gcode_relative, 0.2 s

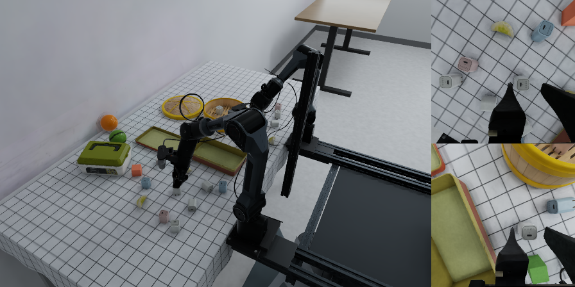R 208 -127 46, 29 -12 -95, -40 -91 -1, 54. L 300 268 70, 25 18 -95, 55 -83 -2, 55. Camera -213 932 875, 37 -70 -61, -88 -47 1

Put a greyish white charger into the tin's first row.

T1 G91 G1 X0.1 Y0.3 Z-0.6 A0.1 B-0.2 C0.1 S40.5
T2 G91 G1 X0.0 Y0.0 Z0.0 A0.0 B0.0 C0.0 S54.7
